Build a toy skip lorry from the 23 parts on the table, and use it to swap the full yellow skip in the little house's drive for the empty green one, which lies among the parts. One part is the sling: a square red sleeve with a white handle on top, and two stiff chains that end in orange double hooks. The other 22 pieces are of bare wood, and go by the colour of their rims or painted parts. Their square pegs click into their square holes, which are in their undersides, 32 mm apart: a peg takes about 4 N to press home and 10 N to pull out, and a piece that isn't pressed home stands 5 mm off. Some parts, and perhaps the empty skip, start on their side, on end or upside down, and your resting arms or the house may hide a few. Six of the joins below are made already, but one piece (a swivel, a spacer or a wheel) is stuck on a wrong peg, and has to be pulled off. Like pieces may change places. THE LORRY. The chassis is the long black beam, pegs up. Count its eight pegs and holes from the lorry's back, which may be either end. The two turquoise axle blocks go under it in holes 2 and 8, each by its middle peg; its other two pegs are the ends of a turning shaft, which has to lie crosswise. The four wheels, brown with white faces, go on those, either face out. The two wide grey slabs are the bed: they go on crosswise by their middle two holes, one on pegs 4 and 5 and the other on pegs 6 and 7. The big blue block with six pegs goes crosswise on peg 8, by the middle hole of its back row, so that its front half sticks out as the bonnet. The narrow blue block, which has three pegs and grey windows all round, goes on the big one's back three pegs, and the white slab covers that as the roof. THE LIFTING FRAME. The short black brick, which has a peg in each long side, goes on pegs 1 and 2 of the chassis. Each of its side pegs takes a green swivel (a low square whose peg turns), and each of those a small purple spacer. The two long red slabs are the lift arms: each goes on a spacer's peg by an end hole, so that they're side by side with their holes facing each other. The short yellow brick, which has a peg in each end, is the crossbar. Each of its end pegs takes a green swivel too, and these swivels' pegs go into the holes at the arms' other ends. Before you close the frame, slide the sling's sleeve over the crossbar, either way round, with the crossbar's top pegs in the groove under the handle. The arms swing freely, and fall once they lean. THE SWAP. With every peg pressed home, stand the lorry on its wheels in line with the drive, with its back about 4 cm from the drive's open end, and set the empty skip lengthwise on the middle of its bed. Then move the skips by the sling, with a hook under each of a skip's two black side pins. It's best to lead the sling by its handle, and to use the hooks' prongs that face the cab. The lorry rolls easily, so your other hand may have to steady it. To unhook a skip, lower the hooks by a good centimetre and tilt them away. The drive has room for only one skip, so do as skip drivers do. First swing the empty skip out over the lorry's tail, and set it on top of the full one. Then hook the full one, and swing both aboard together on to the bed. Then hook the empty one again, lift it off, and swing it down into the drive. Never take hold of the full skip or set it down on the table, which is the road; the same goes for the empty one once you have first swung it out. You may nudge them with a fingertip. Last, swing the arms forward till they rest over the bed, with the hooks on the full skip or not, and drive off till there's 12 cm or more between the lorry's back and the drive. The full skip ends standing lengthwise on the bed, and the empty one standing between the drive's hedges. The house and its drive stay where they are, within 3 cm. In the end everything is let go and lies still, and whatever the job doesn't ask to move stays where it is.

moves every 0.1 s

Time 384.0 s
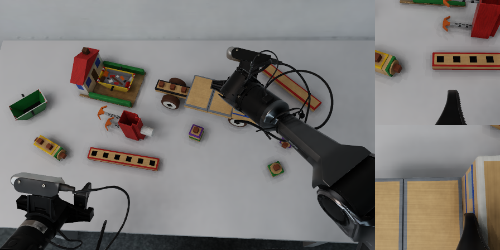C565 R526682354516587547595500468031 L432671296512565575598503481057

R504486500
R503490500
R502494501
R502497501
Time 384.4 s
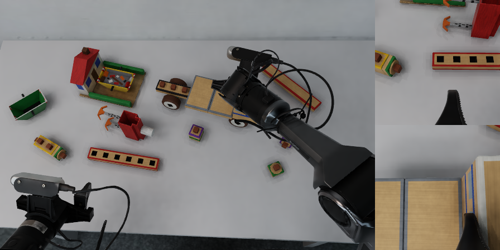C565 R527681353516587546595499468031 L432671296512565575598503481057

R502500501
R502502501
R502502501
hold
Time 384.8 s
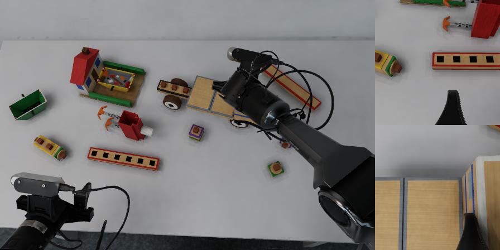C565 R527681353517587546595498468031 L432671296512565575598503481057

hold
hold
hold
R500499502
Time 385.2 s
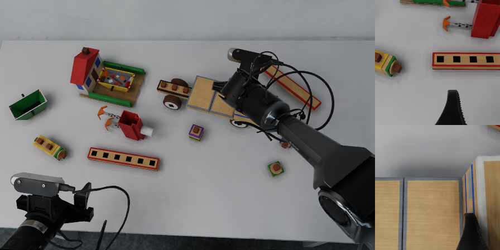C565 R527682353517587546595498468031 L432671296512565575598503481057

R500498502
R500498502
R500499501
hold
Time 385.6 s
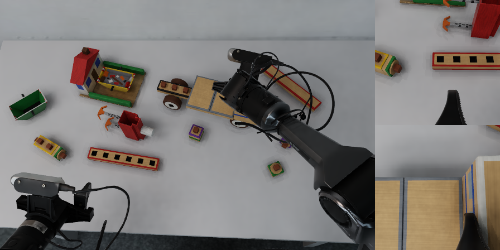C565 R527682353517587547595498469031 L432671296512565575598503481057

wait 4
R501502500499500500490
R501505499
R501508498498500499490
R501510497497500499490
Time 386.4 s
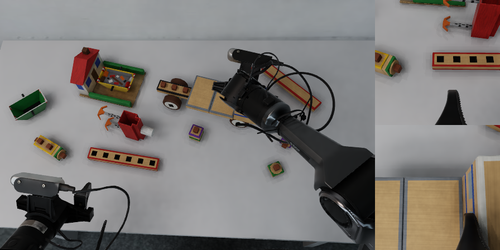C565 R527682353517587547595499469031 L432671296512565575598503481057

R501513496496500498490
R502515495496501498490
R502518495495501498490
R503521494494501497490
R503523493494501497490
R503525492493501496490
R504525493493501497490
R504526492493501496490
R504528491492501496490
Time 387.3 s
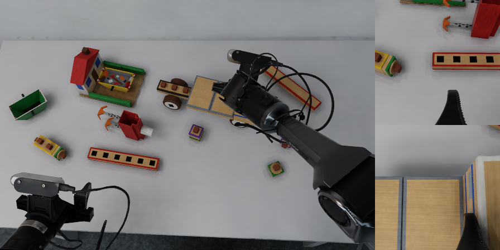C565 R527683353517587547595498469031 L432671296512565575598503481057

R504527491492501496490
R505528490492501496490
R505531489491501495490
R505531489491501495490
R505531489491501495490
R506531490491501495490
R506531490491501495490
R506531490491501495490
R505531489491501495490
R505531489491501496490
R505531489491501495490
R505531490491501495490
R506531489491501495490
R506531489491501495490
R503516494495501497490
R501502498499500499490
R501498500500500500490
hold
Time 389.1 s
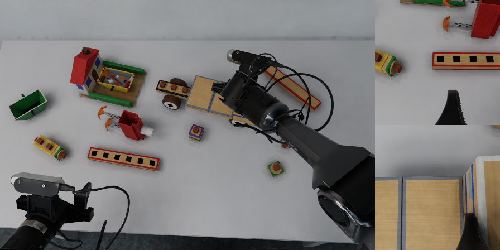C565 R527683353517587547595499468031 L432671296512565575598503481057

hold
R501501499499500499527
R501501499499500499527
R501501499499500499522
R500501498
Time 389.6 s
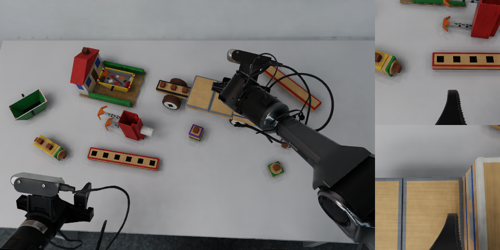C565 R527683353517586547595499468057 L432671296512565575598503481057

R500502498
R501502498
R501502499
R500495495
R498487491
R497478486
